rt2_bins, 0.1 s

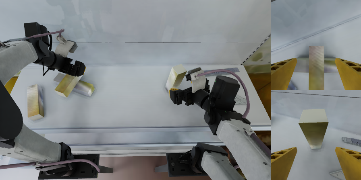R 284 -213 106, 80 32 -51, 38 -93 0, 94. L 391 268 111, 46 -18 -87, -37 -93 0, 94. Camera -28 -2 620, 50 -2 -87, -2 -100 1

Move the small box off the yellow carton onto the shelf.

0 128 128 127 128 128 128 0 129 128 121 128 127 128 0
